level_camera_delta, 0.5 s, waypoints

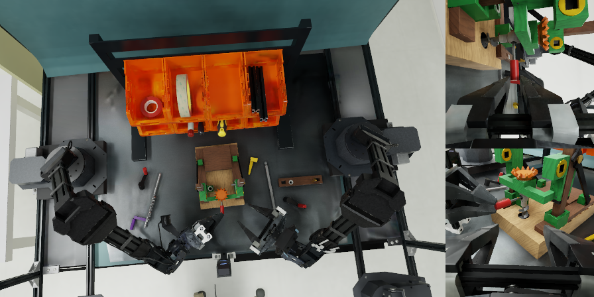R 72 958 6, -80 12 59, 59 2 81, 55. L -15 960 5, 73 11 67, 17 -98 -2, 10. Camera 1043, 0 98 22, 100 0 0

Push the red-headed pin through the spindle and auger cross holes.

R500500500500500500502 L500500505500500500490
